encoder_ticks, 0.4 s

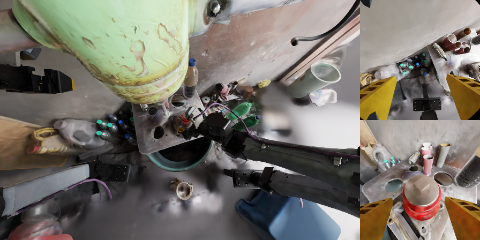R joints 53 90 34 29 -3 -1, 247 -22 103, 50 74 -45, 83 -56 0, 93. L joints 13 77 98 -82 7 11, 279 404 311, 49 -1 -87, 0 -100 2, 93. Camera 64 -13 569, 37 4 -93, 4 -100 -3
2647,3071,2431,2380,2018,2035,93,2198,2924,3164,1110,2129,2174,93

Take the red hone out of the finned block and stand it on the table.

2643,3073,2441,2380,2020,2035,89,2198,2924,3164,1110,2129,2174,93
